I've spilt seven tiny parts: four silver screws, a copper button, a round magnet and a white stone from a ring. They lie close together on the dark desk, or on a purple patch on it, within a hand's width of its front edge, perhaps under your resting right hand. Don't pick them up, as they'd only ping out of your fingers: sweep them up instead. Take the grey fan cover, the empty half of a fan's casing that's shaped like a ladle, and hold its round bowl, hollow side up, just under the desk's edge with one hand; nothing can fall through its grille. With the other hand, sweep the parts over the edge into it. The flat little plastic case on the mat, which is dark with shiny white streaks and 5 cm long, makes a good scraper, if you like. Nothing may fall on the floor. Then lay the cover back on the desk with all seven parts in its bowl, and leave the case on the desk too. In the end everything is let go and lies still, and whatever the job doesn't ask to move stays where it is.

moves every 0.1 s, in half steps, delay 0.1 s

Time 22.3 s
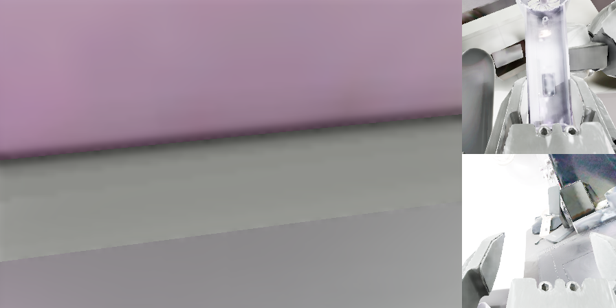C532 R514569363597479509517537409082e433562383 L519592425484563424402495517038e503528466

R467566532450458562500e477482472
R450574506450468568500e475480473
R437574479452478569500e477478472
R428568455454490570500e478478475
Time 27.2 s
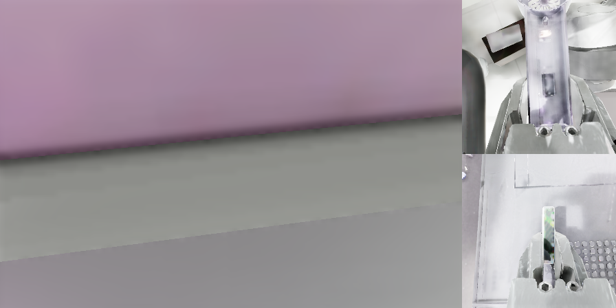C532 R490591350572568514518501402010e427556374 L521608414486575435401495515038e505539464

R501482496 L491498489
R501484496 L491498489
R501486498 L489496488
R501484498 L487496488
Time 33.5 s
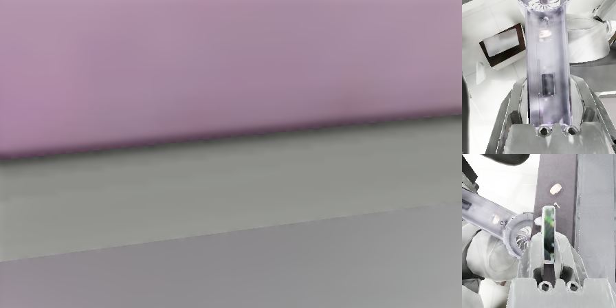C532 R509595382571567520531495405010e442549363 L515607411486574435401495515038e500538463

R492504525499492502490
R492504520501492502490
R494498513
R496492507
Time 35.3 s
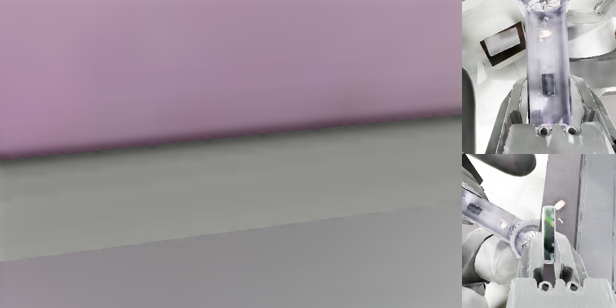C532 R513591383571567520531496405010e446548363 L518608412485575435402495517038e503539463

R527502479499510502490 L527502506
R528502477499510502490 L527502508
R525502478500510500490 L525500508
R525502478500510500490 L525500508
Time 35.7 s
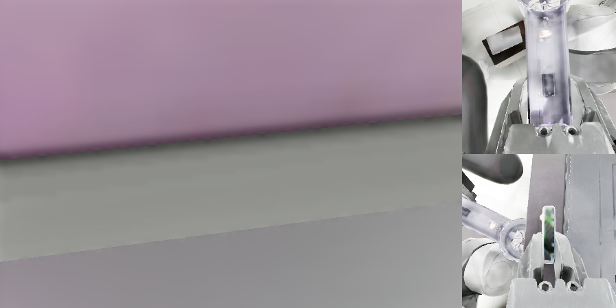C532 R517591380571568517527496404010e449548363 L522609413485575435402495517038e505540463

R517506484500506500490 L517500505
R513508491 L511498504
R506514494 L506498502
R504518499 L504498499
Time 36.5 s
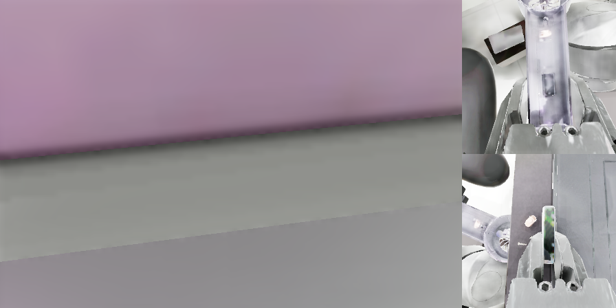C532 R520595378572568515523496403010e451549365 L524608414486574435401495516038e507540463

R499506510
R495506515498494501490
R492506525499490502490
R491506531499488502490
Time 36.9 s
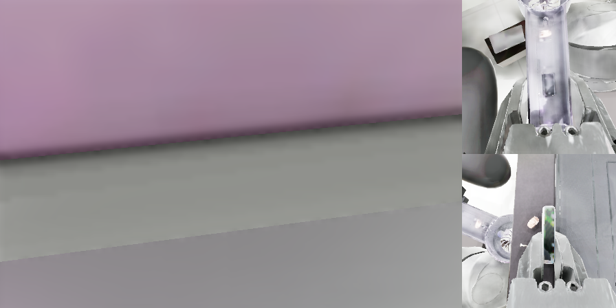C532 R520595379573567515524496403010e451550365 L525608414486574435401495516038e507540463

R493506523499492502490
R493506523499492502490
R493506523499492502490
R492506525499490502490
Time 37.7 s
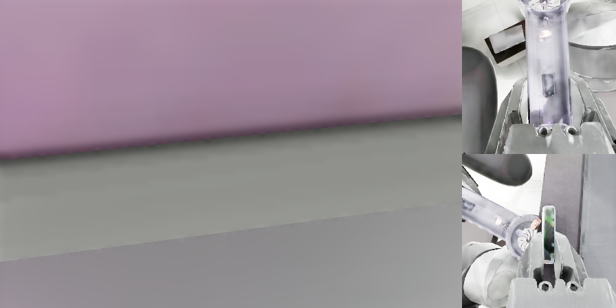C532 R519595385571567521533495406010e451550365 L525608414486574435401495516038e507540463

R495506517501494502490
R495504517501494502490
R494504513
R495500509
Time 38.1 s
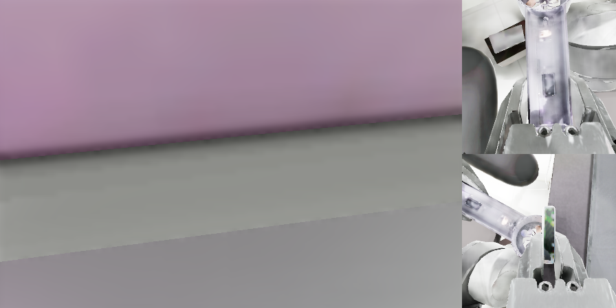C532 R519595387570567523535495406010e452550366 L525608414486574435401495516038e507540463

R498496508
R498494506
R499490502
R502488501
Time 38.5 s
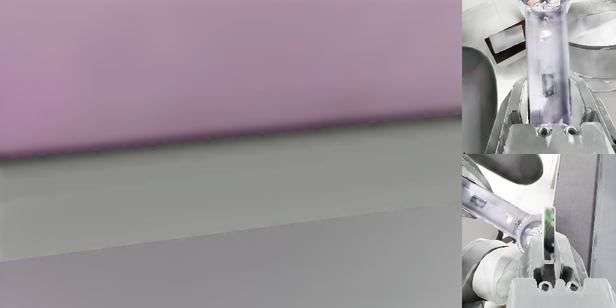C532 R518594388569568524536496407010e452550365 L525608414486574435401495516038e507540463

R501488498
R501488498
R501488498
R502488499
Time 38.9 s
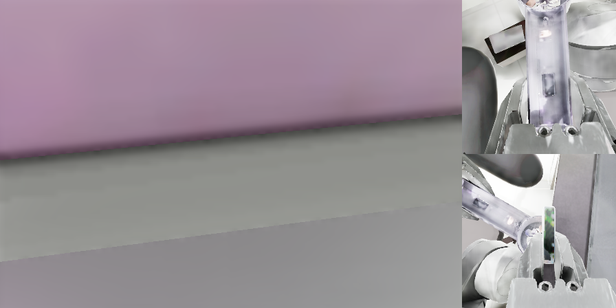C532 R518592388569568524536496407010e452549365 L525608414486574435401495516038e507540463

R502492499
R501496498
R502496501
R502498501
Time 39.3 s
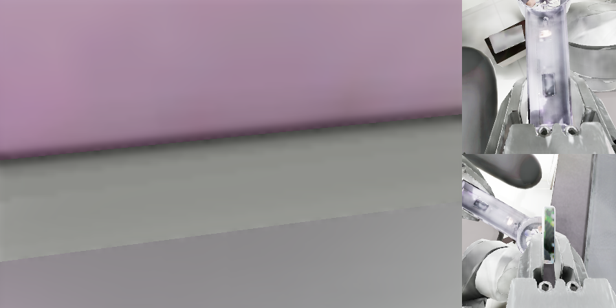C532 R518591387569568524536496407010e452549364 L525608414486574435401495516038e507540463

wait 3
R497498489501508498490 L498502512
R494498477501514498490 L497502522
R490496472502520499490 L496504532
R490496470502520501490 L496504534
R488496469502520501490 L496502534
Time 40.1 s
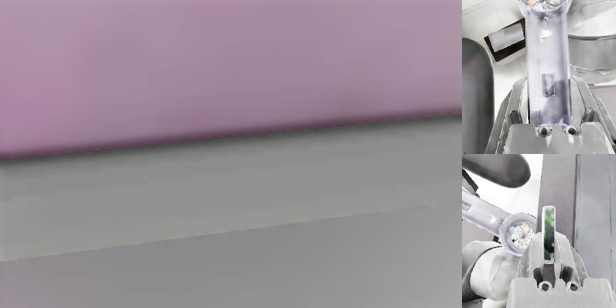C532 R517591384572567518528496404010e449549364 L524609417486574435401495516038e506539464

R489498467502520501490 L494502532
R488498469504522501490 L496494528496498501490
R488498469504522499490 L499490523493498502490
R488498469502522501490 L502480515487498502490
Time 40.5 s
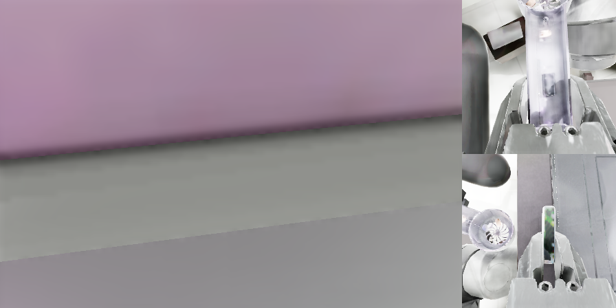C532 R515590378573567509516497401010e446550365 L523608422485573434401495516038e506539464

R489498467502520501490 L503474509485498502490
R490498470502520501490 L505468506483498501490
R488500471502518499490 L507466504483498501490
R487502473502518501490 L507466504480498502490
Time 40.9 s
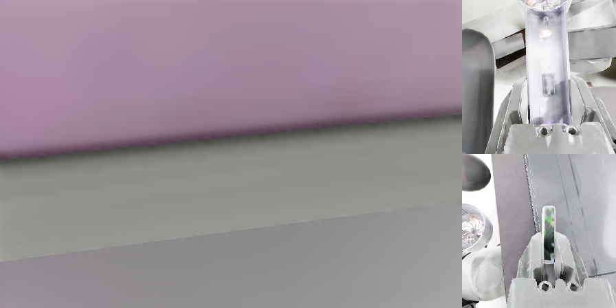C532 R513590373574567501503497400010e444551365 L524603423485566427401496517038e506538464

R493502483502512499490 L505476506487498502490
R493510488502510501490 L506476500487498500490
R492518485502508501490 L508474494487498502490
R493522483499508502490 L508476494487498502490
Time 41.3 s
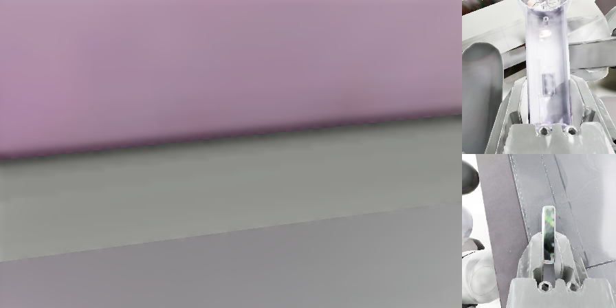C532 R512590370575567496496499400010e442552366 L525598423485559421401497517038e507537465

R495518488 L510482488491498501490
R494518494 L508486481495498503490
R494514498 L508488480495498503490
R496512499 L509494478
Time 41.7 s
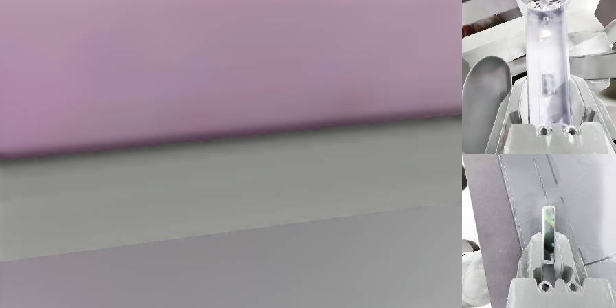C532 R512592368574567494493499400010e441552366 L526594420484554417402497517038e508537465

R496508499 L510498476
R494508498 L511498470502496501490
R496506501 L506500479
R496506501500500500526 L506502479
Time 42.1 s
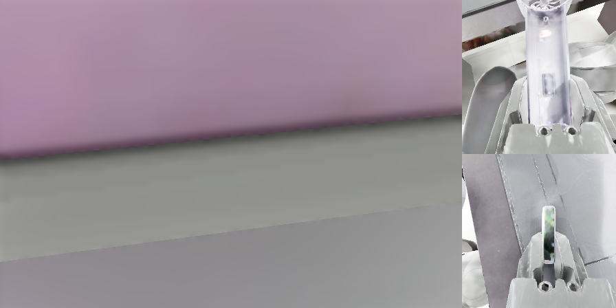C532 R512593368574567494493499400010e441552367 L528593415486552416401497515038e509536465

R496506501500500500526 L507502477
R498504501500500500519 L509502471
L506502479
R498490499 L507502477
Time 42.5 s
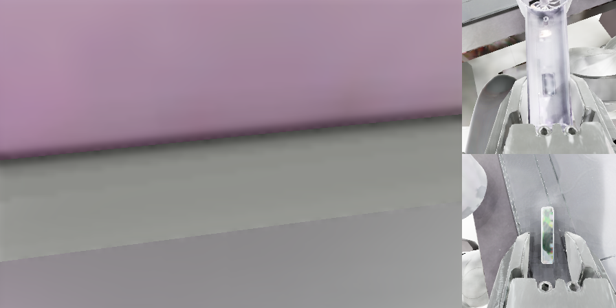C532 R511594369574567494493499400034e441552367 L530592411486553416401497515038e511536465

R496478499 L510500474504498501490
R496468501 L512500468
R499470502 L509500478e501510498
R499470504 L510500476e499512496
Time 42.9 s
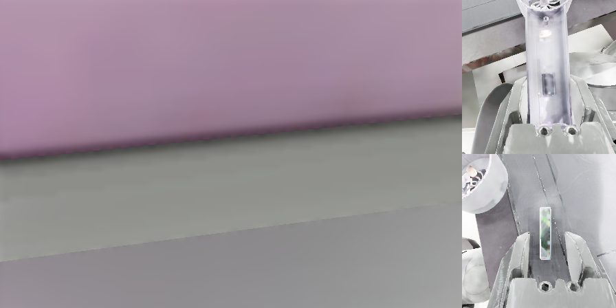C532 R511591368574567494493498400034e441552366 L531592407486554417401496514038e512536465

R499466502 L512500474
R499460504 L511500470
R498464501 L513500472503498497490
R498476501 L513498471
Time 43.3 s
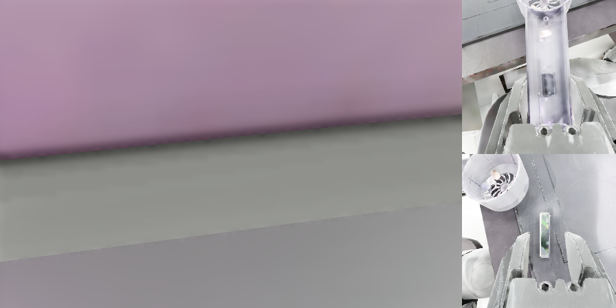C532 R510586369574567494493498400034e440551365 L533592403486554417401495514038e513538464

R500488500 L514498469
R502494501 L514498467502498499490
R502494501 L513498472
R502494501 L513498472504498499490
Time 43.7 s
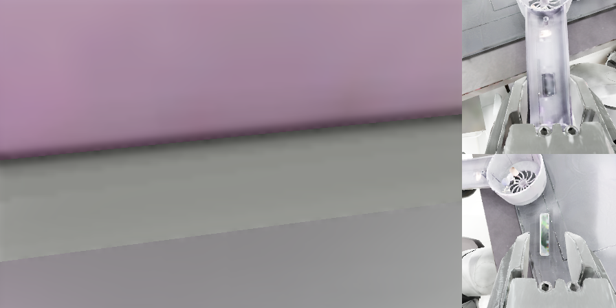C532 R510584369574567494493499400034e440550364 L535592397487556418401496513038e516539463

R502494501 L514498469
R502496501 L514498467502498499490
L512498474
L512498474502496499490
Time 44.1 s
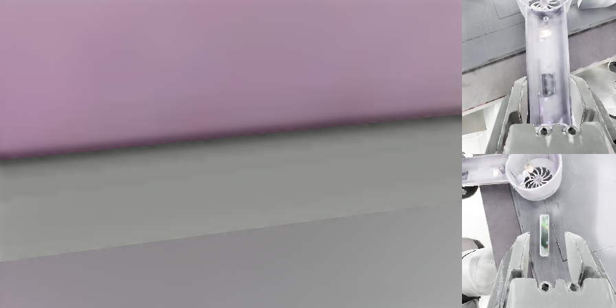C532 R510584369574567494493499400034e440550364 L536592392487558419401496513038e519541462

L513496471504496499490
L515496465
L511496476
L512498474503496497490
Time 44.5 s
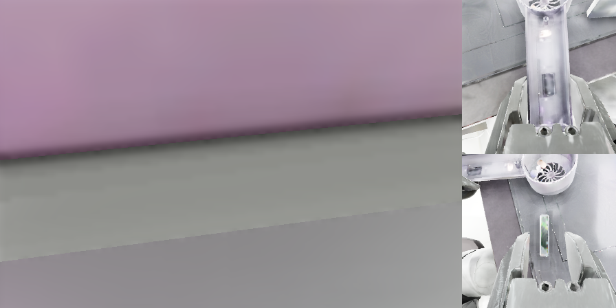C532 R510584369574567494493499400034e440550364 L538592388488559420401495511038e522542461

L513496471505496497490
L512496466505498497490
L512498468507496498490
L512498466507496498490
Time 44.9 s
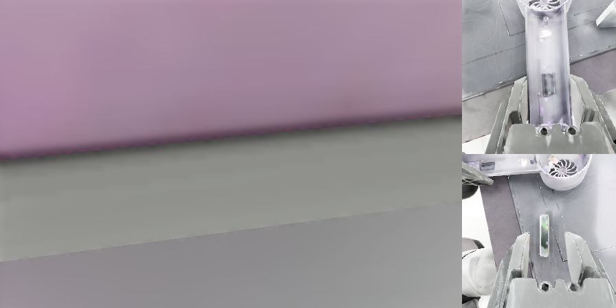C532 R510584369574567494493499400034e440550364 L540592383490563423401495509038e526544458

L513498464507496498490
L510498476
L507498477504498499490
L509498471504498499490
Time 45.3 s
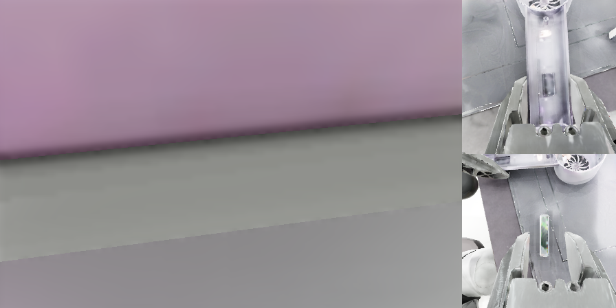C532 R510584369574567494493499400034e440550364 L541592379491566425400495507038e530547455

L509496469504498499490e516524474
L509500471507498498490
L511502470507496498490
L513508472507498496490
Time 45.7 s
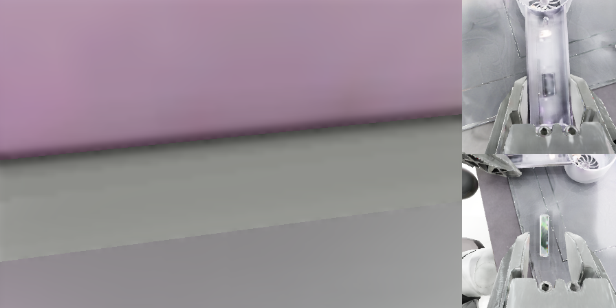C532 R510584369574567494493499400034e440550364 L543592374492568427400496506038e533550451

L506514479507498498490
L508512488
L506506494
L504504499502500499522
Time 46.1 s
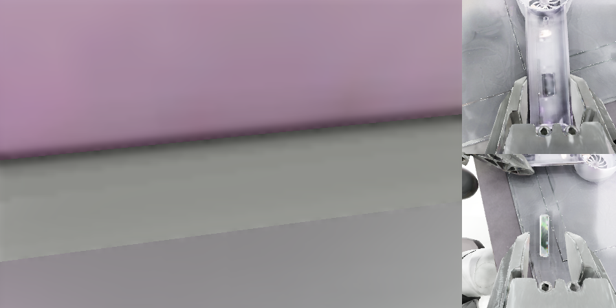C532 R510584369574567494493499400034e440550364 L543593371493569428400495506038e535552447

L504504499502500499522
L504502499502500499518
L506496494
L504496495
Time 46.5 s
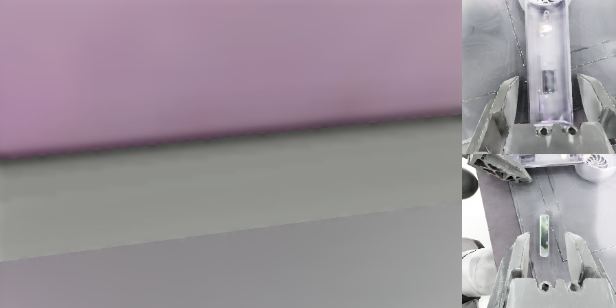C532 R510584369574567494493499400034e440550364 L543594372493571430400495505058e535552447

L503498497
hold
L502488501
L501480502
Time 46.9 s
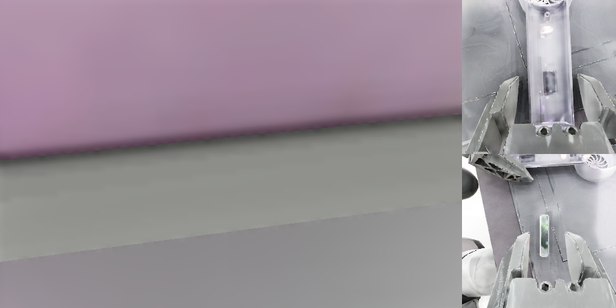C532 R510584369574567494493499400034e440550364 L543594372493571430400496506058e535552447

L501474502
L501476504
L501480504
L501482504
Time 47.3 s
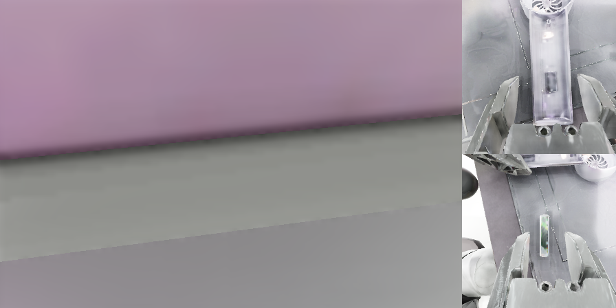C532 R510584369574567494493499400034e440550364 L544590372493571430400496505058e536551448

L499482504
L499484504
L499486504
L499486504
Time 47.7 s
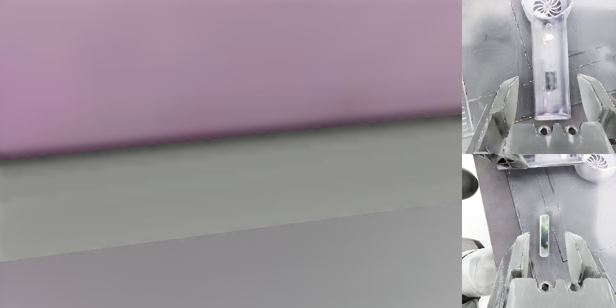C532 R510584369574567494493499400034e440550364 L544587373494571430400496505058e536550448

L499486504
L499488504
L499488504
L499488504
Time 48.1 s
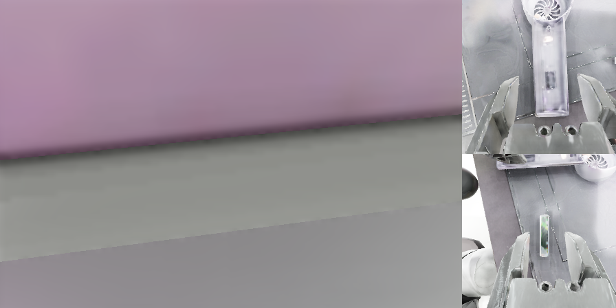C532 R510584369574567494493499400034e440550364 L544585373494571430400496505058e536549449

L501488504
L501488504
L501488504
L499488504
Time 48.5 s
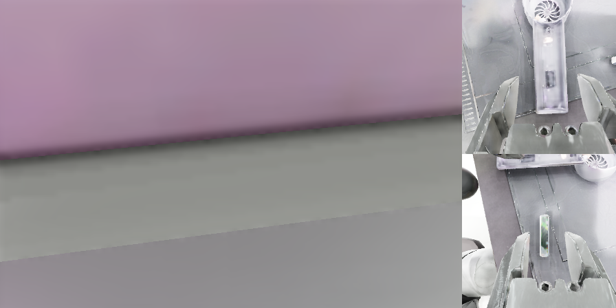C532 R510584369574567494493499400034e440550364 L544584374494571430400496505058e536548449

L499488504
L499494504e505486506
L499496504e505488506
L500498500
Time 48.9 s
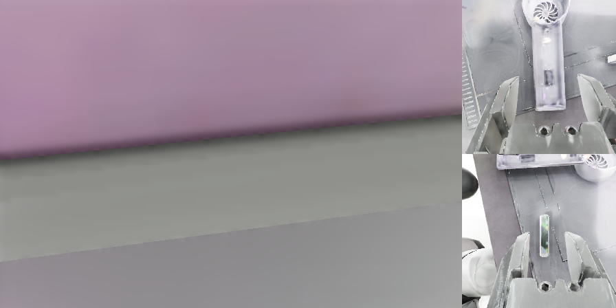C532 R510584369574567494493499400034e440550364 L544582374493571430400496506058e537547450

hold
hold
hold
hold
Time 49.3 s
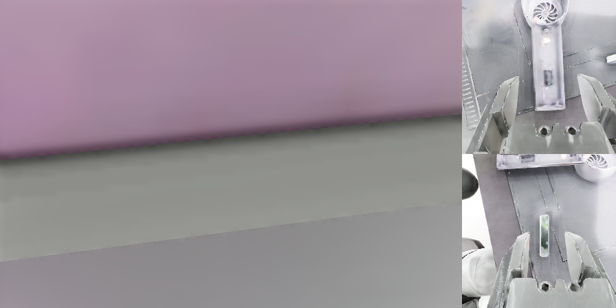C532 R510584369574567494493499400034e440550364 L544582374493571430400496506058e537547450

hold
hold
hold
hold
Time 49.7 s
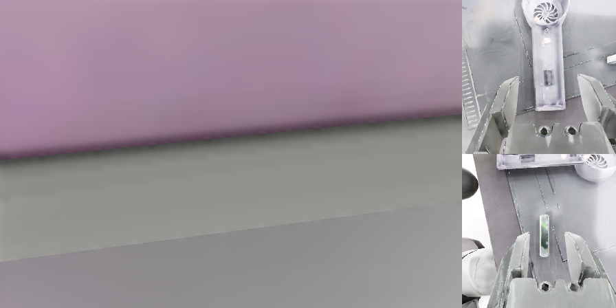C532 R510584369574567494493499400034e440550364 L544582374493571430400496506058e537547450

hold
hold
hold
hold
